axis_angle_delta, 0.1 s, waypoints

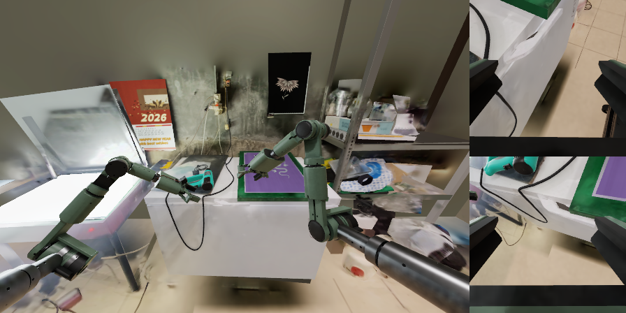R 676 -52 207, 45 47 -76, 33 -88 -35, 75. L 677 180 113, 29 -71 -64, -91 -40 3, 75. Base. Camera 92 0 555, 92 0 -39, 0 -100 0

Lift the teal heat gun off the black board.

right position: 0.0 0.0 0.0; rotation: 0.28 0.64 0.72 0.6
left position: 0.0 0.0 0.0; rotation: -0.60 0.78 -0.18 0.9
base: 0.9 0.3 0.0
